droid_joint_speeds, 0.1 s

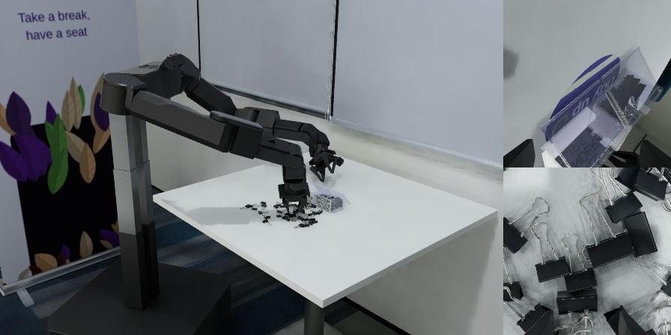R joints -76 4 103 -33 -24 66 2, 551 -39 33, -5 28 -96, 93 37 6, 36. L joints 45 -29 -29 49 113 35 -58, 598 263 58, 40 -72 -56, 62 -24 75, 60. Camera 987 -1670 802, -32 88 -34, 94 34 0

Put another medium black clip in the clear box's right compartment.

[-0.01, 0.00, 0.01, 0.00, -0.01, 0.00, 0.00, 0.64, 0.00, 0.00, 0.00, 0.00, 0.00, 0.00, 0.00, 0.39]
